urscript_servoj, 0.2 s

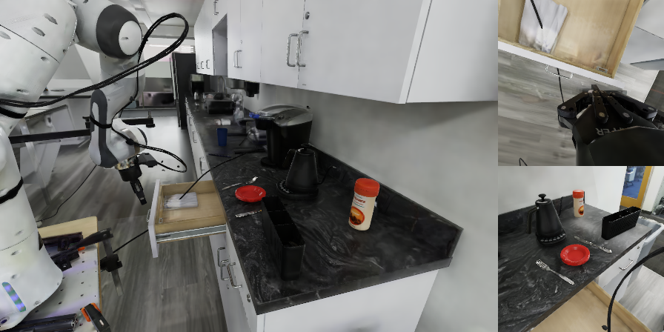R joints 16 37 33 -132 -76 150 -67, 298 389 201, 20 -4 -98, 0 -100 4, 0. Camera 202 -582 710, 49 79 -37, 85 -53 2
servoj([0.2804, 0.6421, 0.5721, -2.2990, -1.3228, 2.6232, -1.1646])
rq_move(255)

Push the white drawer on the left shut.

servoj([0.3505, 0.7276, 0.5413, -2.2419, -1.3593, 2.5970, -1.1078])
